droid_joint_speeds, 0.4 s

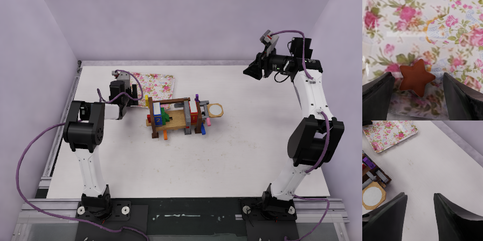R joints -8 105 100 -36 -55 -30, 470 -241 275, 55 75 -37, 79 -62 -7, 35. L joints -5 118 62 25 -5 -3, 521 274 24, 86 1 -51, 1 -100 1, 68. Camera -189 24 952, 53 -1 -85, 0 -100 0

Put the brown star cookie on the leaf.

[0.00, 0.00, 0.00, 0.00, 0.00, 0.00, 0.59, 0.00, 0.00, 0.00, 0.01, 0.00, 0.00, 1.00]
